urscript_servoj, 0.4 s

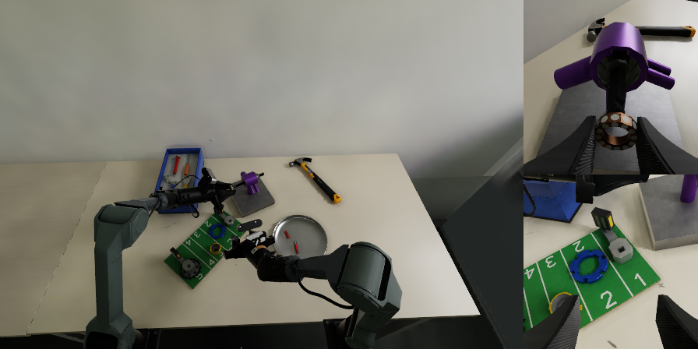R joints 61 100 -40 62 -27 -26, 278 -5 122, 71 39 -59, 35 -92 -19, 56. L joints -11 133 -79 77 -48 -46, 487 43 101, 42 -82 -38, -89 -46 2, 28. Camera -111 -55 895, 64 -2 -77, -4 -100 0
servoj([1.0578, 1.7386, -0.6932, 1.0737, -0.4768, -0.4479]) # right
rq_move(112) # right
servoj([-0.1870, 2.3203, -1.3763, 1.3492, -0.8374, -0.8022]) # left
rq_move(183) # left

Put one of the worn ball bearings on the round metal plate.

servoj([0.8923, 1.4718, -0.5353, 0.9038, -0.3684, -0.3716]) # right
servoj([-0.2026, 2.1842, -1.1941, 1.2970, -0.7945, -0.7221]) # left
rq_move(255) # left
